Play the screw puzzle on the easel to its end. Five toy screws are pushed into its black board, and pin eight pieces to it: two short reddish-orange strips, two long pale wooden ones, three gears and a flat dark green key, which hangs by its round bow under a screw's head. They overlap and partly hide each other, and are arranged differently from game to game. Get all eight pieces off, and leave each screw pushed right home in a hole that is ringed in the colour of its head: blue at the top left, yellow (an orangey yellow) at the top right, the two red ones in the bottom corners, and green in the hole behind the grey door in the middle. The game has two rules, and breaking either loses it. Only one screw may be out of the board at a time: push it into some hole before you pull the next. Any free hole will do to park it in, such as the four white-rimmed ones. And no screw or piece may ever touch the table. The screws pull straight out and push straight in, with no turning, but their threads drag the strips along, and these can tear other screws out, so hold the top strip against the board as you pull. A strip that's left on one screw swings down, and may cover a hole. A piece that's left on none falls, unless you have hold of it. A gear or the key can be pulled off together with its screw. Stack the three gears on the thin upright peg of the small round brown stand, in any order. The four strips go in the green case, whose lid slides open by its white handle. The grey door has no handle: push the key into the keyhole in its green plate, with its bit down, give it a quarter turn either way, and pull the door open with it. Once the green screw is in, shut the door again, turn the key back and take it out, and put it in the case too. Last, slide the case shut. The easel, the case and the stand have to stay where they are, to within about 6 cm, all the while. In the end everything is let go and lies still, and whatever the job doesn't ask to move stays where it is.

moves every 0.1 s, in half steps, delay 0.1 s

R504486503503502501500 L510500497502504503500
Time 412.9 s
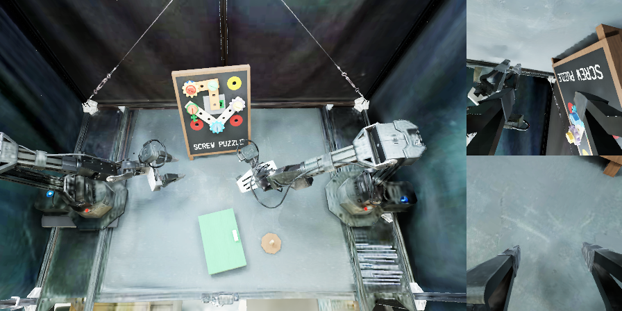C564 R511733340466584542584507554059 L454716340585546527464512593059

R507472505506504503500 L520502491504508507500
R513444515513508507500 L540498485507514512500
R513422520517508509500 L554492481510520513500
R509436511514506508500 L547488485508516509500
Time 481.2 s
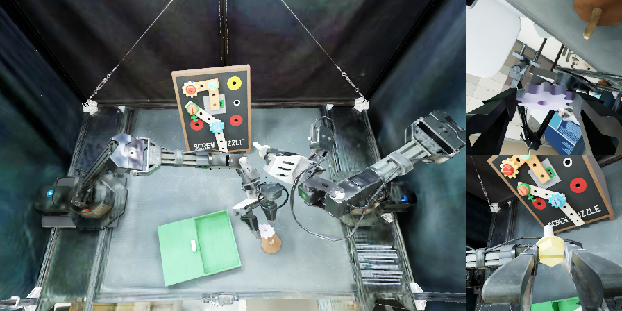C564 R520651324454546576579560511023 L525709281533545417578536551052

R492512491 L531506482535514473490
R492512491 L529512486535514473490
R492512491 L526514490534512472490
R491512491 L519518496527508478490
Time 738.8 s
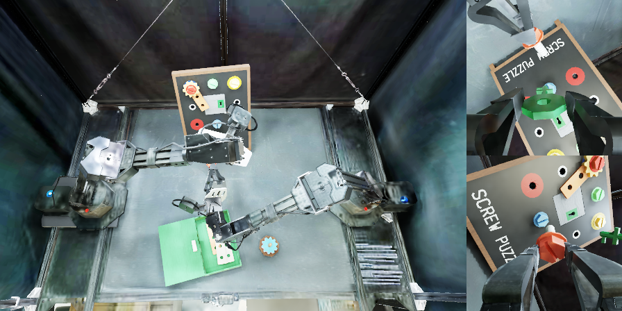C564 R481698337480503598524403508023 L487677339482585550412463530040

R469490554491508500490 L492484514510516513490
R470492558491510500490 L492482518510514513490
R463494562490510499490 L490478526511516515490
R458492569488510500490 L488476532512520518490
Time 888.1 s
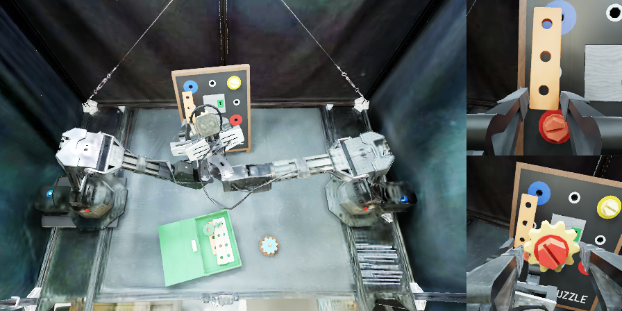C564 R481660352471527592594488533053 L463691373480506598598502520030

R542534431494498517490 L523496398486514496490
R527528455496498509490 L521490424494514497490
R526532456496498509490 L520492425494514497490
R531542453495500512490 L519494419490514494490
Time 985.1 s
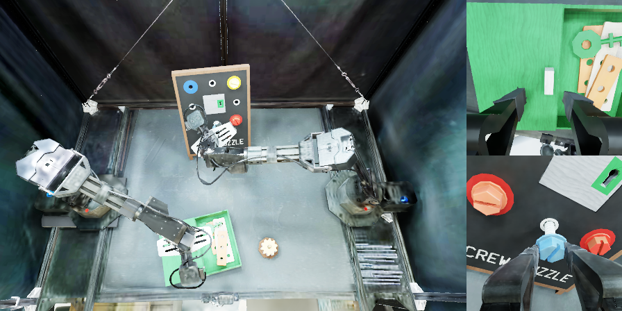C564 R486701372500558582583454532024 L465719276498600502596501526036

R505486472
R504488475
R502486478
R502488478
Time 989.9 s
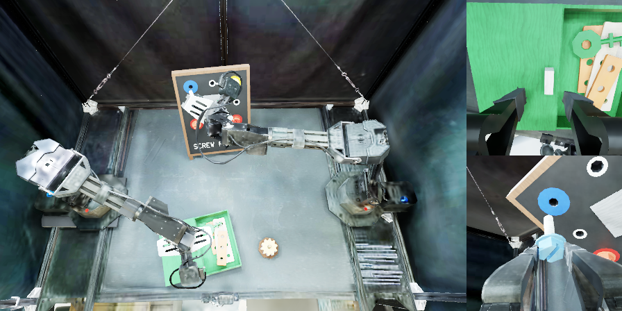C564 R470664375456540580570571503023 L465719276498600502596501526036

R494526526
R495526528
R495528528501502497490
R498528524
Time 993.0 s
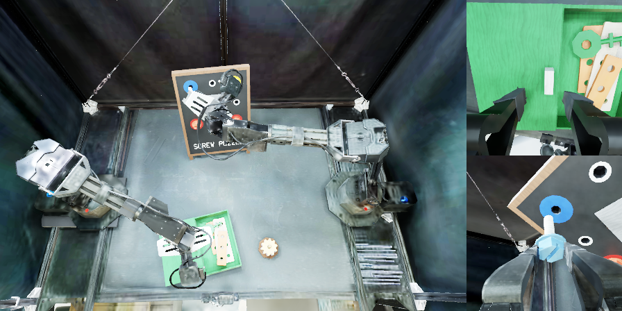C564 R469665378454538580566575502023 L465719276498600502596501526036

R499518510503500494490
R497524515502502492490
R495526519502502492490
R492530523504502491490
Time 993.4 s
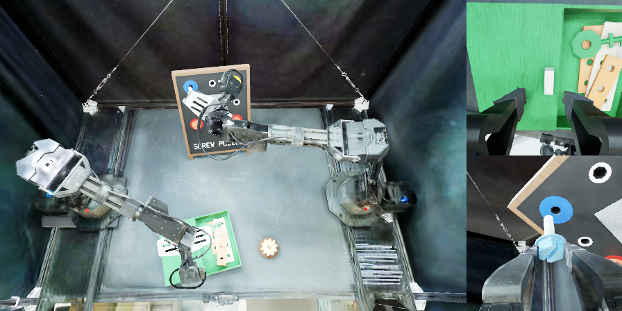C564 R469665378455538581567574502023 L465719276498600502596501526036

R490528524504502491490
R493524525502502492490
R496522525502502492490
R494526526504502491490
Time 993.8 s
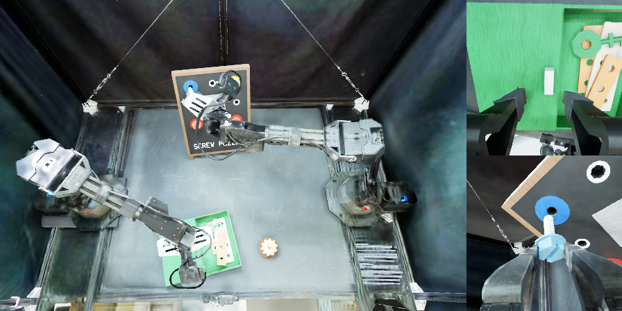C564 R468667379456539581568573502023 L465719276498600502596501526036

R492526527504502491490
R491524525504502491490
R494520522503502494490
R495518516503502494490
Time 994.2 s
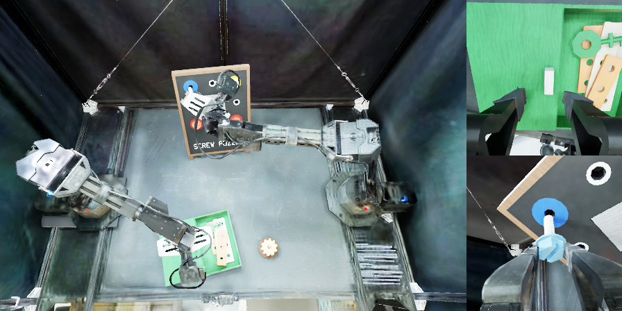C564 R468669381457539582569572502023 L465719276498600502596501526036

R497514515
R496514514
R496516514
R496514514
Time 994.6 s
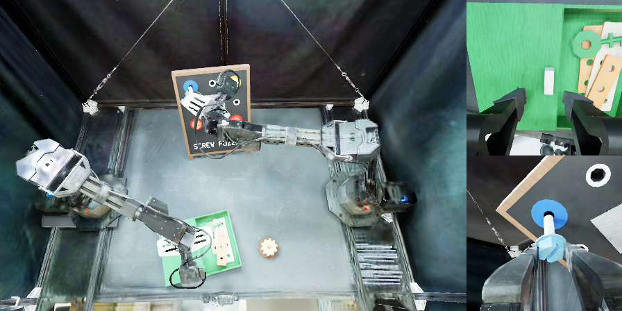C564 R468669382458538582570572502023 L465719276498600502596501526036

R495516512
R496516514
R495514512
R496516514
R496516514
R496516514
R496516514
R497516515
R498514513
R500500500500500500490
R500500500
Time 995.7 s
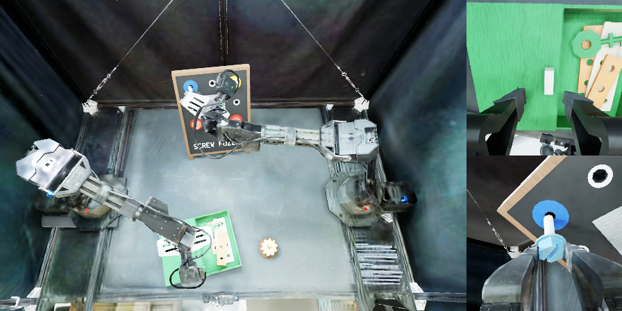C564 R467669382458538582570571503023 L465719276498600502596501526036

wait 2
R504500503
R506500503499500503490
R510498506
R513496507497498504490
R510496506
R509498511
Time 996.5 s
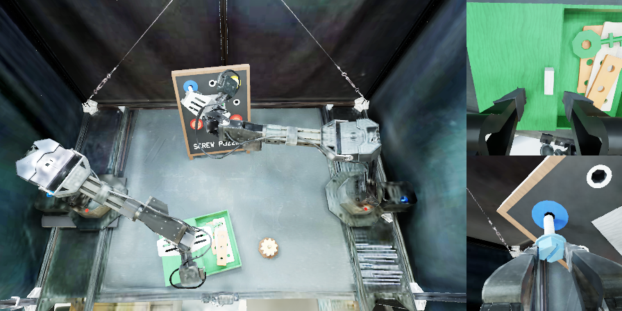C564 R468669382457538582569572503023 L465719276498600502596501526036

R509498511
R506498510
R504500507
R503500505
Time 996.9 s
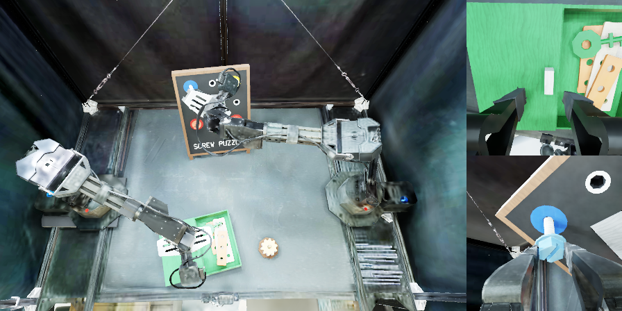C564 R468669384456538582568573503023 L465719276498600502596501526036

R505498504
R505498504
R505500504
R505500504
R505498504
R505500504
R505498504
R505498504
R505498504
R505498504
R505498504
R505500504
R504500503
R505500504
R505500504
R505500504
R504496503
R503494501
R504496503
R503496501
hold
R503496501
R504496503
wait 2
R500496504495508496490
R495496503489512492490
R489498504484516488490
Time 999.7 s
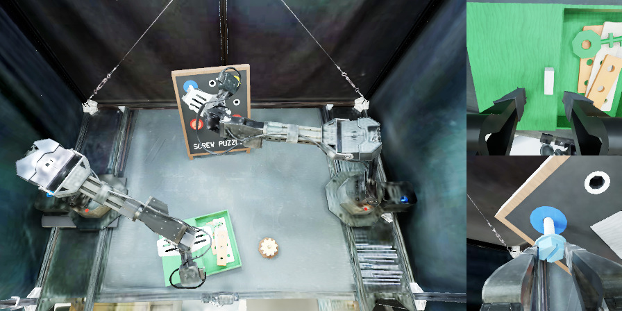C564 R468669384459541581569572499023 L465719276498600502596501526036

R489500509484518488490
R489502513484518488490
R488502516482516489490
R492504514489510492490
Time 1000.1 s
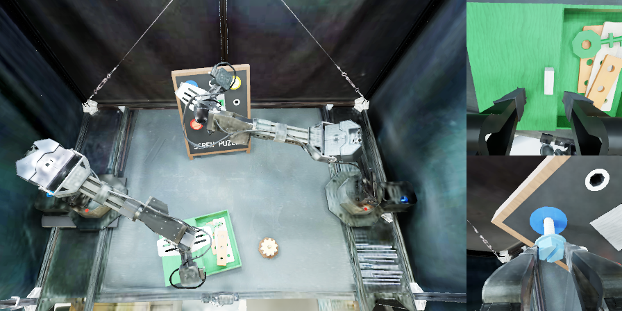C564 R467668384469551580573567486023 L465719276498600502596501526036

R495508519493508495490
R494508522496506497490
R494510522
R495512524
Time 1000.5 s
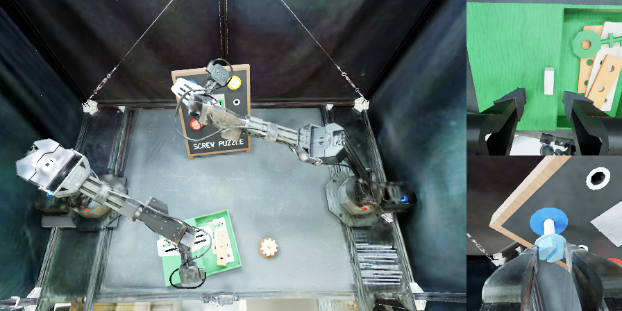C564 R466668385474556579574564479023 L465719276498600502596501526036

R496512525
R495512524
R494514526
R494514526
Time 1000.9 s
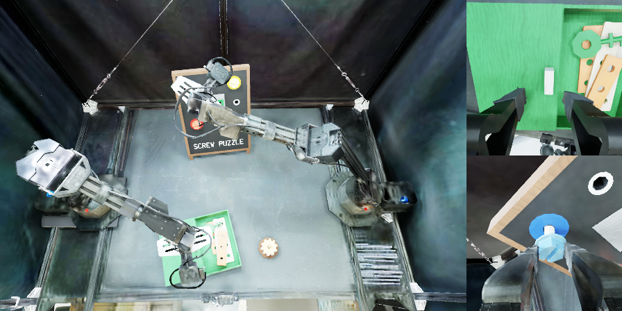C564 R466669387474556579574564479023 L465719276498600502596501526036

R495512524
R495512524
R493514525
R494512526
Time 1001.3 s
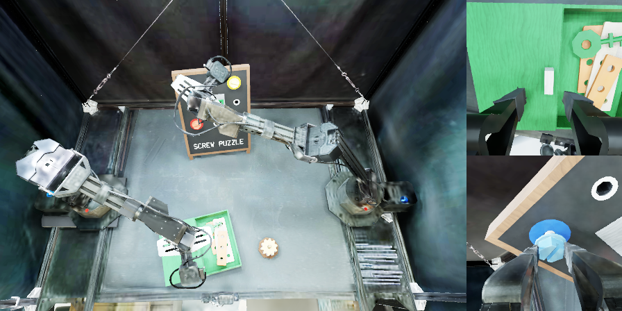C564 R465670390474556579574564479023 L465719276498600502596501526036

R496512525
R495512524
R494512522
R495512524
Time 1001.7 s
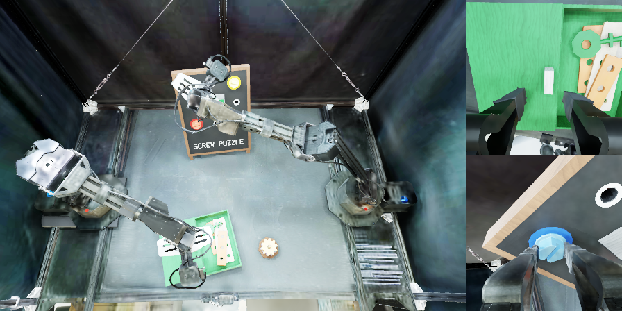C564 R465671392474556578574564479023 L465719276498600502596501526036

R494514526
R494514526
R500500500
R500500500500500500490
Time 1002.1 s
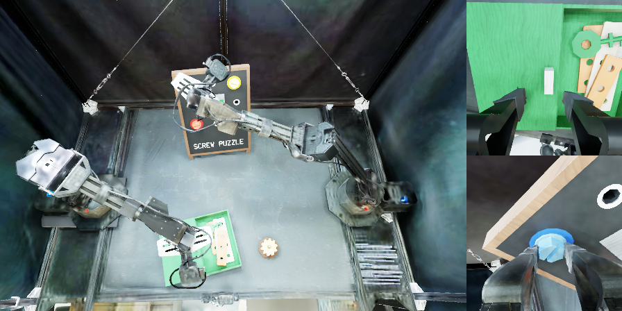C564 R465671392474556578574564479023 L465719276498600502596501526036

hold
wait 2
R498504501500500500517
R499502503500500500517
R499502503500500500514
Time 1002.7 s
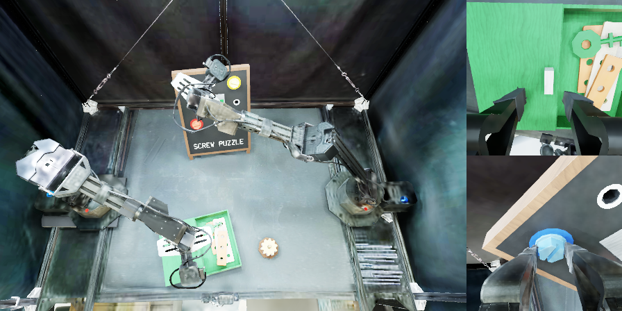C564 R465671392474556579574563479031 L465719276498600502596501526036

hold
R497496490
R498492485
R501486474
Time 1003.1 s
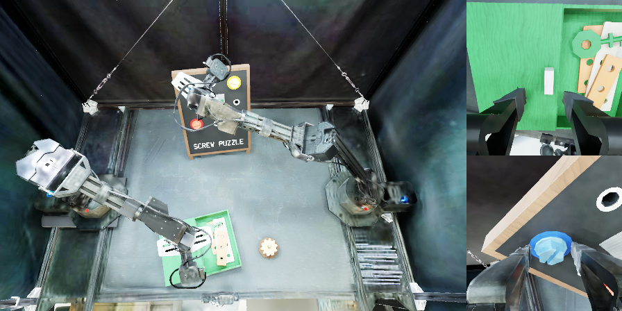C564 R465671393475557579574563478038 L465719276498600502596501526036

R505482468
R520478454504494500500
R534474442507490496500
R548470439512484493500
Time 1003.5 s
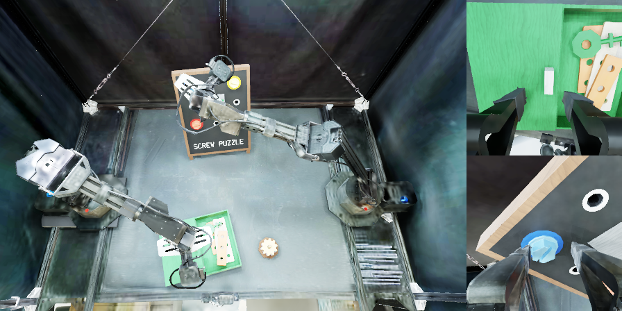C564 R469670390476557579575562478039 L465719276498600502596501526036

R563478444513482490500
R557482454513482490500
R560486460513482490500
R565494461514482488500
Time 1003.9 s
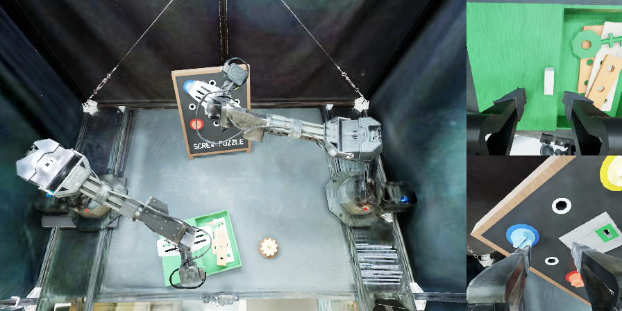C564 R480667384473553580580559488039 L465719276498600502596501526036

R571494458514480488500
R543496467509486492500
R542498469511486491500
R552502466511482487500
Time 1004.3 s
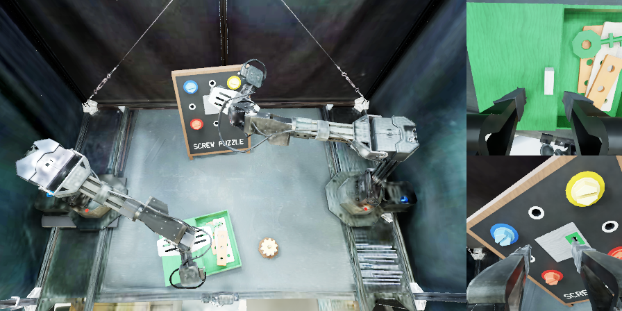C564 R492665380469549581583555498039 L465719276498600502596501526036

R565498461513480486500
R541498468510484490500
R542504469512484489500
R549506465513482486500
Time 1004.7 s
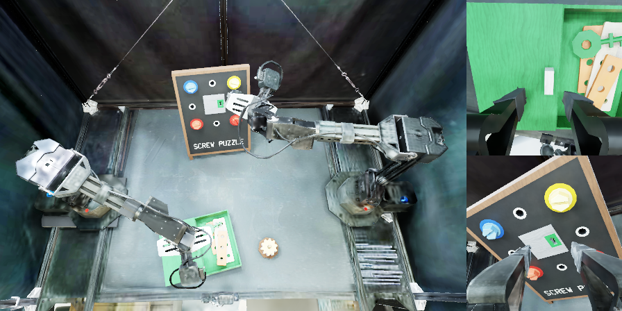C564 R503663376465546582586551508039 L465719276498600502596501526036

R560504464514482483500
R541504470509486488500
R531508473509486488500
R528510475509486488500
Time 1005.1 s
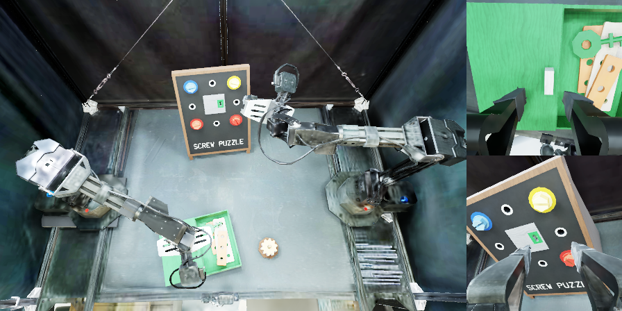C564 R514662372462543582587545517039 L465719276498600502596501526036

R527510474508486489500
R520510478508488489500
R511512478506490490500
R502514483504492491500
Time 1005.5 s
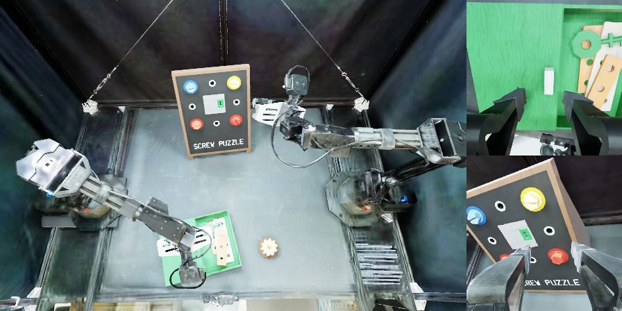C564 R520661370459541581588542523039 L465719276498600502596501526036

R501514486504494491500
R500516484504492491500
R502514483504492491500
R502514483504492491500
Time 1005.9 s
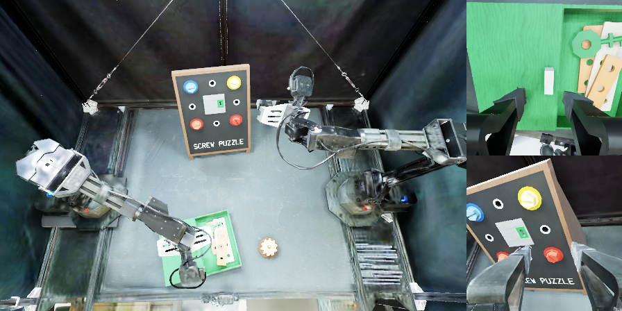C564 R522660369458541581588540525039 L465719276498600502596501526036

R501514486504494491500
R495514487503494494500
R491516489503496494500
R487518489501496493500
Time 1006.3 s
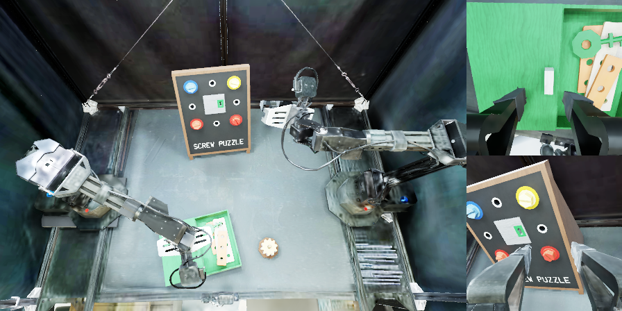C564 R525660369457540581588539527039 L465719276498600502596501526036

R485518490501496493500
R485518490500496496500
R484518488500496496500
R485518490499496494500
R485516490502496495500
R483516491502496495500
R485516490502496495500
R485516490500496496500
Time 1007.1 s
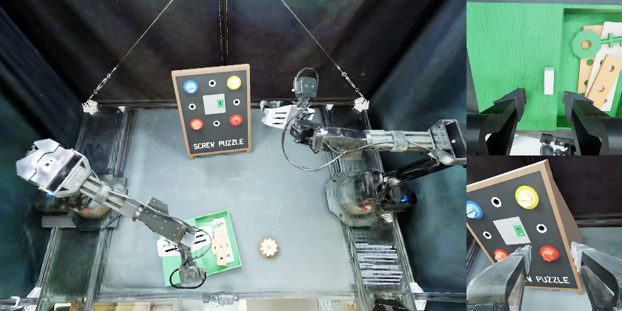C564 R525660368457540581588539527039 L465719276498600502596501526036

R485516490500496496500
R485516490500496496500
R486516492502498495500
R486516492501498493500
R485518490501496493500
R483518491499496494500
R483516491500496496500
R483518491502496495500
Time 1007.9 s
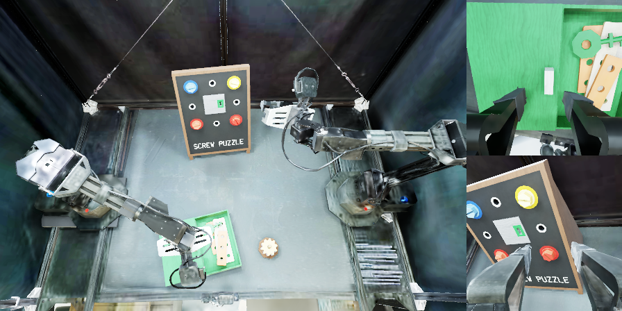C564 R525660368457540581588539527039 L465719276498600502596501526036

R484516493502496495500
R486516492501498493500
R486516492501498493500
R485516490500498496500
